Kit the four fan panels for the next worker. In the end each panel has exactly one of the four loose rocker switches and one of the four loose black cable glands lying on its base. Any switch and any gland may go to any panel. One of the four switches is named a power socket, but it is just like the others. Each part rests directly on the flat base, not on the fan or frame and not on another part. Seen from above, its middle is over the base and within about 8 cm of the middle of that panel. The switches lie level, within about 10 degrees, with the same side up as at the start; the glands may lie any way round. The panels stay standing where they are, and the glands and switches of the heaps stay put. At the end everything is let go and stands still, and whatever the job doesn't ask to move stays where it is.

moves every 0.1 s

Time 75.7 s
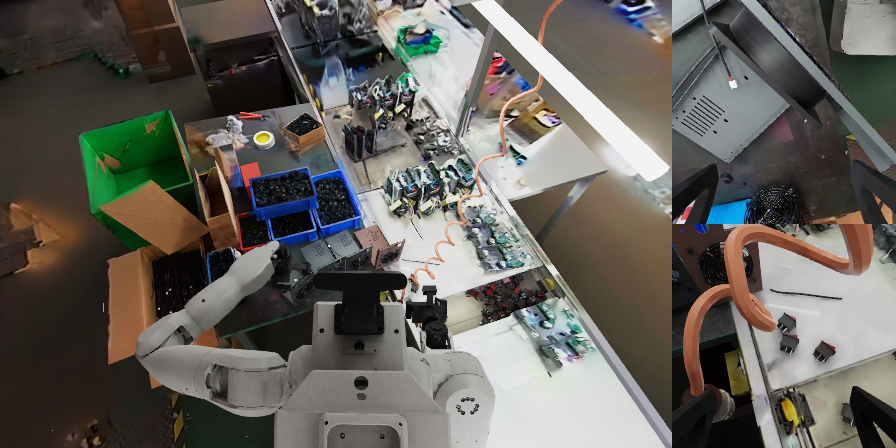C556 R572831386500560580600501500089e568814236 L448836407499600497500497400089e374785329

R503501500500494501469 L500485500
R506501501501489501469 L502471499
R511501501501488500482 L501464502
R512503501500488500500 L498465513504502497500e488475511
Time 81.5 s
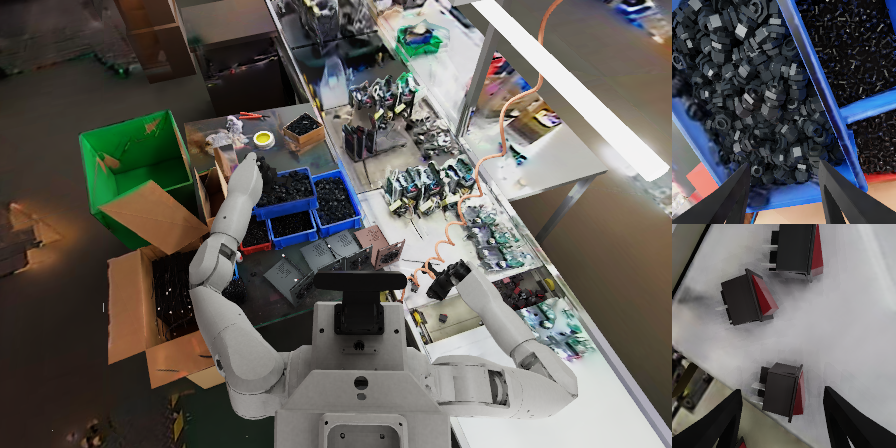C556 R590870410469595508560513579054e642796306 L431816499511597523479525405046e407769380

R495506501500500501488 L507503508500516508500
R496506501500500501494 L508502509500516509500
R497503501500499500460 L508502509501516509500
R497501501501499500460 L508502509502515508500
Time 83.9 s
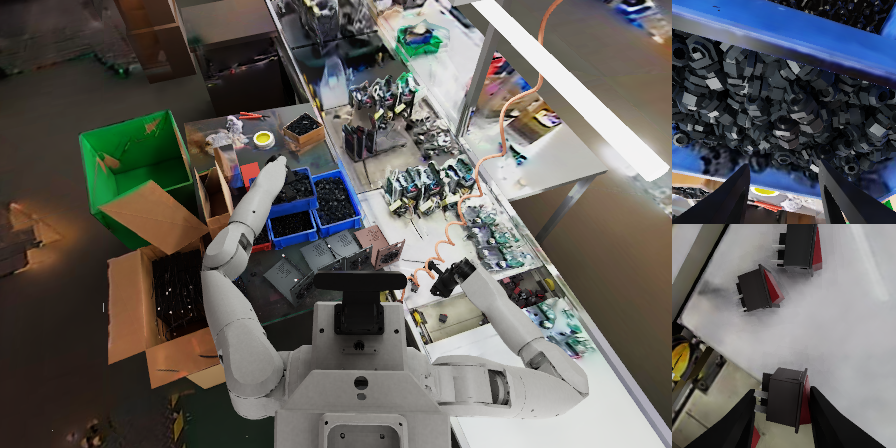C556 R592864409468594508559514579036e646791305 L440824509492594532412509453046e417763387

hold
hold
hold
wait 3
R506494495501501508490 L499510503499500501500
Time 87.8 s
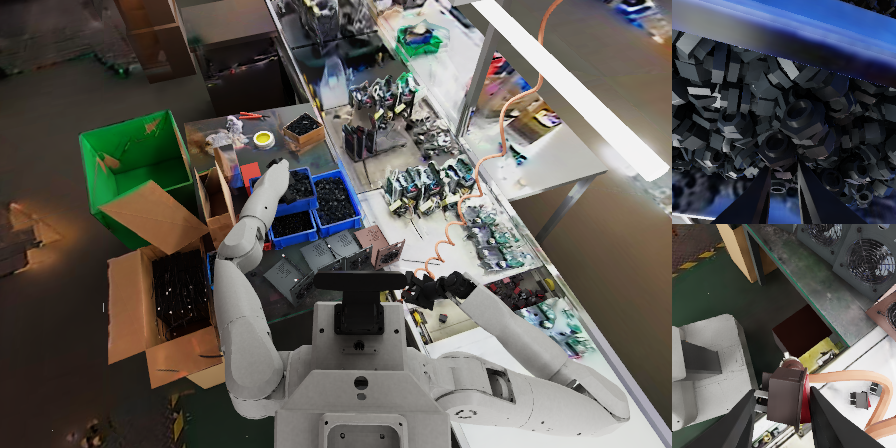C556 R555816383440578518530501595035e657776291 L438834514489594531412505452018e428761392

R451476549500471484490e476518626 L503475507
R448476554500469483490e470516634 L503463511
R452477550500471484490e472512626 L503468511
R451476555500469483490e468509634 L504466512
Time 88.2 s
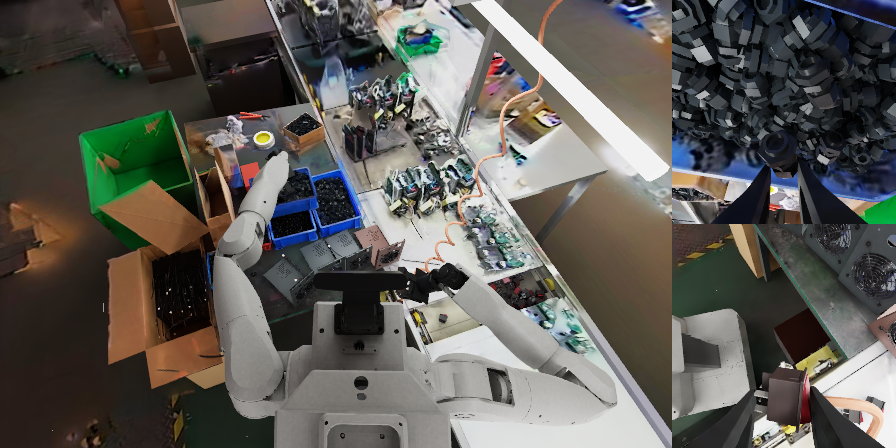C556 R551816386441580513522500597035e655779298 L438825516489594531412505452018e428757393

R455477551500471484490e470505624 L503479506
R459478548500473484490e472502616 L502488503
R455478556500470482490e464499629 L500495502
R460479552500472483490e467496618 L500497501
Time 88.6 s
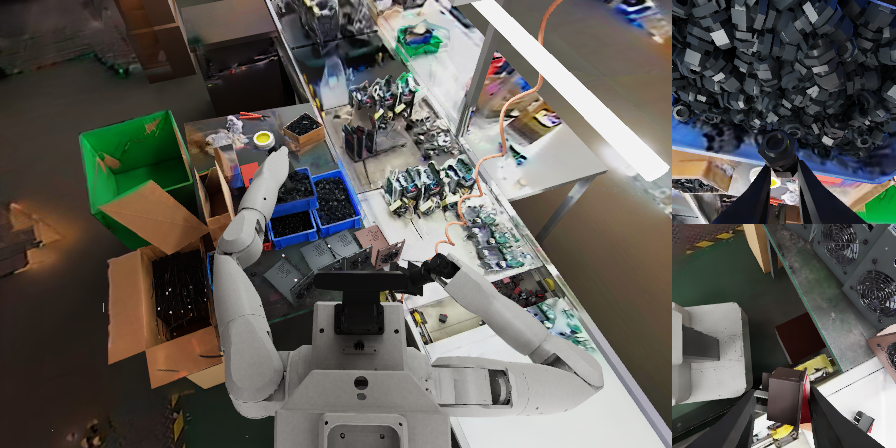C556 R546814391443582506512500599035e652782310 L439820517489594531412506453018e428755394

R456480560500469482490e458493628 L500496501e497493501
R461481555500472483490e462491617 L500496502e497493502
R463481553501473484490e462489611 L498495503
R461483560501470482490e455484618 L501493503
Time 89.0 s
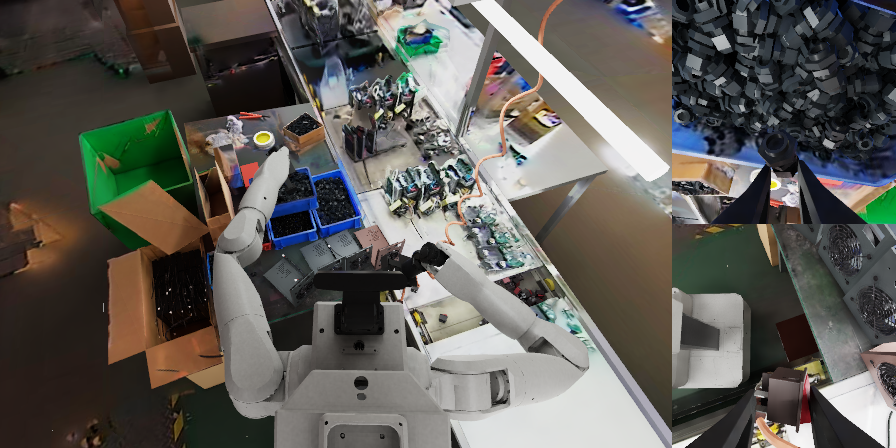C556 R541814397447585499501501600035e647783323 L440820517490594531412506453018e428754394

R458484567501466481490e448479624 L500498501
R463485560501470483490e454477612 L500502499
R466486558501472484490e456473604 L499503499
R465489563501470483490e451469607
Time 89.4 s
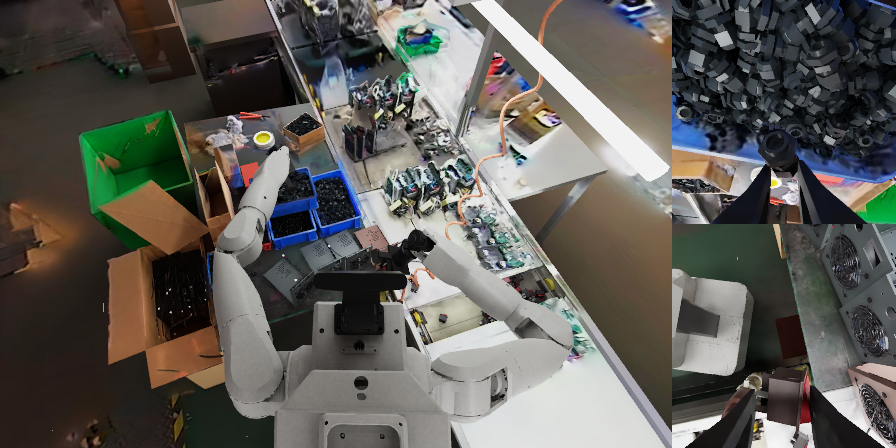C556 R536813404452587492487502599035e641782337 L440820517489594531412506453018e428754394

R464492569502467482490e445465609
R469492561502472484490e452464595
R472492557502474485490e455463587
R472496560502473486490e451462585
